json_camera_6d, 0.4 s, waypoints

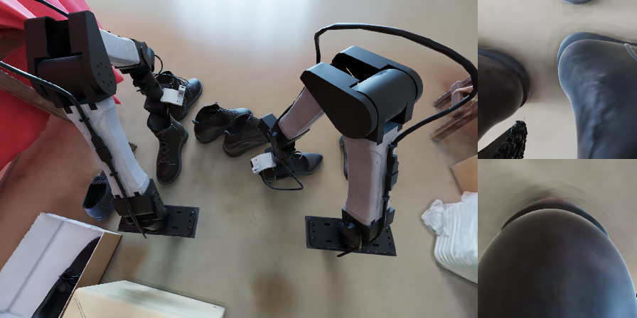R 143 37 734, 7 44 89, -27 -86 44, 75. L -271 -179 752, 7 37 93, -8 93 -37, 43. Camera 719, -4 -45 -89
{"right": {"position": [0.143, 0.037, 0.734], "rotation": [-0.961, 0.270, -0.059, -0.268, -0.856, 0.443], "gripper": 0.075}, "left": {"position": [-0.271, -0.179, 0.752], "rotation": [0.994, 0.051, -0.095, -0.083, 0.927, -0.366], "gripper": 0.043}}

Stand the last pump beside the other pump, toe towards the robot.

{"right": {"position": [0.144, 0.042, 0.734], "rotation": [-0.962, 0.266, -0.069, -0.268, -0.853, 0.448], "gripper": 0.035}, "left": {"position": [-0.272, -0.161, 0.751], "rotation": [0.994, 0.049, -0.098, -0.086, 0.903, -0.421], "gripper": 0.045}}
